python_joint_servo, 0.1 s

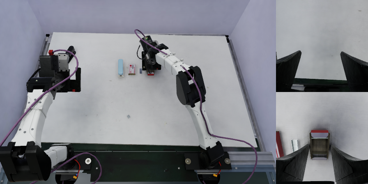R joints 27 143 124 -45 12 24, 506 -72 17, 47 0 -88, 2 -100 1, 53. L joints 1 67 60 -43 1 1, 294 315 175, 64 1 -77, 1 -100 0, 94. Camera -175 12 948, 49 -1 -87, 0 -100 1
right.servo_j([0.476, 2.503, 2.167, -0.787, 0.203, 0.411])
right.gripper.move(0.053)
left.servo_j([0.022, 1.169, 1.039, -0.753, 0.026, 0.010])
left.gripper.move(0.094)

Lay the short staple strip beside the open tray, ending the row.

right.servo_j([0.477, 2.507, 2.157, -0.778, 0.202, 0.403])
right.gripper.move(0.055)
